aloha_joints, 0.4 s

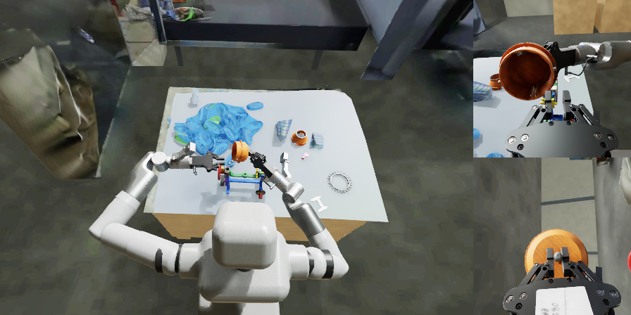R joints 6 32 -22 -113 137 18 -5, 466 -32 302, 64 73 22, 3 26 -96, 10. L joints -52 65 59 -96 -70 -3 -59, 411 94 320, 9 -100 -5, -100 -9 -5, 15. Camera -122 19 1243, 51 1 -86, 3 -100 1
[-0.900, 1.133, 1.025, -1.683, -1.229, -0.059, -1.032, 0.21, 0.104, 0.559, -0.382, -1.976, 2.384, 0.307, -0.083, 0.14]

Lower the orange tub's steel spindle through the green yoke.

[-0.900, 1.133, 1.025, -1.683, -1.229, -0.059, -1.032, 0.19, 0.067, 0.492, -0.372, -1.976, 2.356, 0.315, -0.080, 0.00]
